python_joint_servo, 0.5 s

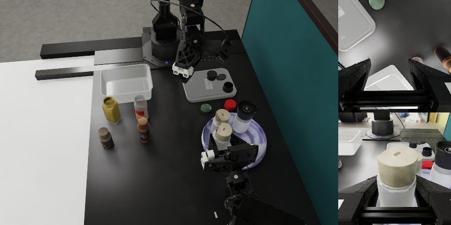R joints -32 8 58 -39 -64 14, 107 -67 117, -5 99 -10, 100 5 1, 49. L joints 7 -5 12 0 82 -52, 38 131 191, 0 -2 -100, -52 -86 2, 58. Camera -98 -466 815, 7 59 -81, 99 -12 0
right.servo_j([-0.555, 0.145, 1.008, -0.676, -1.110, 0.241])
right.gripper.move(0.049)
left.servo_j([0.126, -0.088, 0.217, -0.005, 1.426, -0.908])
left.gripper.move(0.058)

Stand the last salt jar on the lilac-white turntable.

right.servo_j([-0.855, 0.192, 0.891, -1.041, -1.162, 0.408])
right.gripper.move(0.006)
left.servo_j([0.292, -0.282, 0.492, -0.007, 1.366, -0.411])
left.gripper.move(0.059)
